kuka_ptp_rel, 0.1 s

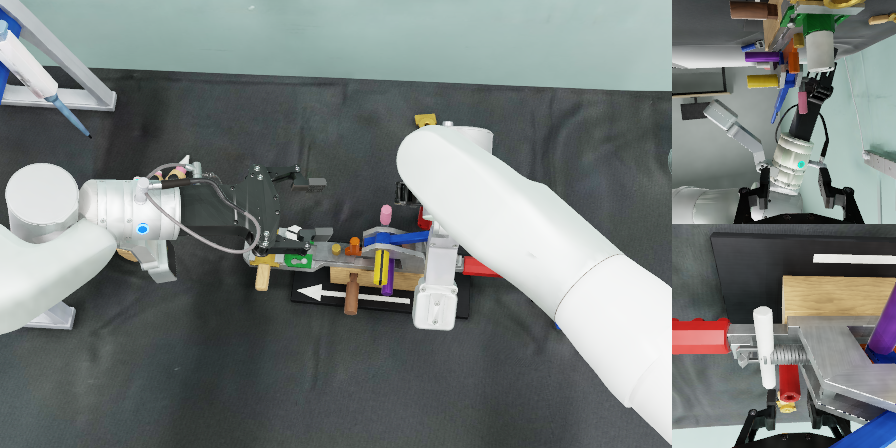R joints 77 1 -95 -40 -48 -40 50, 622 -30 73, 39 2 -92, -3 100 1, 29. L joints -87 47 122 -70 93 24 48, 526 100 210, 22 -93 -28, 97 21 7, 46. Camera 141 45 955, 45 4 -89, 8 -100 0

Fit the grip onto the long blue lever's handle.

R: PTP_REL {A1 -0.21, A2 -0.59, A3 -0.24, A4 1.16, A5 -0.39, A6 -0.18, A7 -0.77}
R: GRIP(29.0)
L: GRIP(46.8)
